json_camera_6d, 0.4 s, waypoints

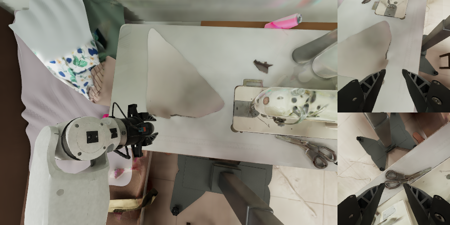R 532 167 435, 8 10 99, -73 -67 12, 47. L -52 49 492, 50 2 87, 13 99 -9, 40. Camera 599, -9 -9 -99
{"right": {"position": [0.532, 0.167, 0.435], "rotation": [-0.676, 0.737, -0.020, -0.733, -0.669, 0.121], "gripper": 0.047}, "left": {"position": [-0.052, 0.049, 0.492], "rotation": [0.856, -0.162, -0.490, 0.133, 0.987, -0.094], "gripper": 0.040}}

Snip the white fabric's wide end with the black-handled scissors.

{"right": {"position": [0.535, 0.168, 0.425], "rotation": [-0.674, 0.739, -0.014, -0.735, -0.668, 0.118], "gripper": 0.048}, "left": {"position": [-0.052, 0.049, 0.492], "rotation": [0.856, -0.163, -0.490, 0.134, 0.987, -0.094], "gripper": 0.041}}
